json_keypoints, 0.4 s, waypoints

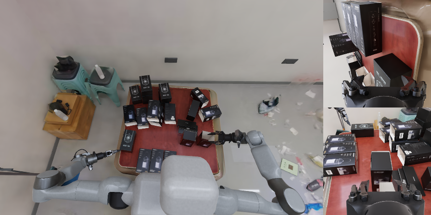R 385 -311 240, 14 75 -65, 98 -18 1, 57. L 283 374 93, 42 -80 -43, 4 49 -87, 89. Camera 10 46 1368, 48 0 -88, 5 -100 2
{"right": {"points": [368.0, -400.9, 317.8, 347.0, -304.4, 239.6, 422.4, -317.9, 240.2]}, "left": {"points": [232.6, 469.5, 145.4, 284.8, 400.4, 46.1, 280.2, 346.8, 140.5]}}

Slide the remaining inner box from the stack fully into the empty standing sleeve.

{"right": {"points": [386.6, -284.1, 312.9, 377.9, -188.1, 238.3, 420.6, -194.0, 238.2]}, "left": {"points": [232.6, 469.6, 145.6, 284.6, 400.7, 45.9, 280.2, 346.7, 141.0]}}
